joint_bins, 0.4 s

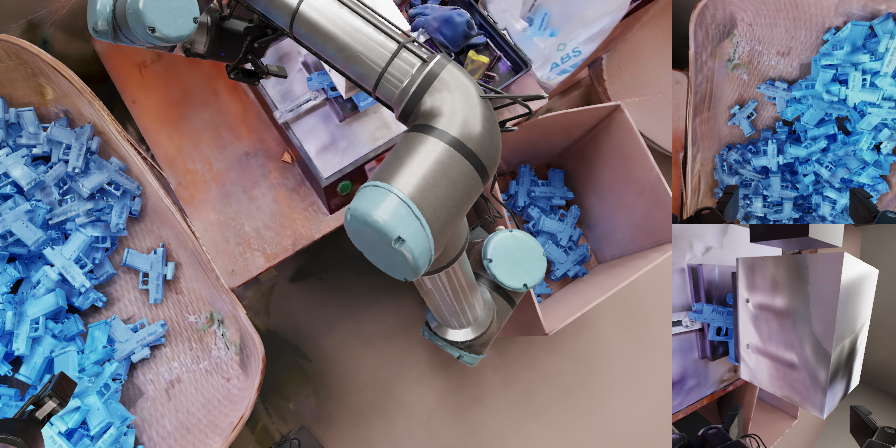R joints 96 -63 60 -43 -127 -136, 510 -283 808, -49 -66 -57, -13 -59 80, 88. L joints 71 -125 112 -102 -81 -15, 376 362 869, 45 2 -89, 2 100 3, 88. Camera 134 23 1587, 16 -17 -97, -73 -68 0

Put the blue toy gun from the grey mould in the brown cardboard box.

130 159 131 139 107 48 255 128 128 128 128 128 128 255
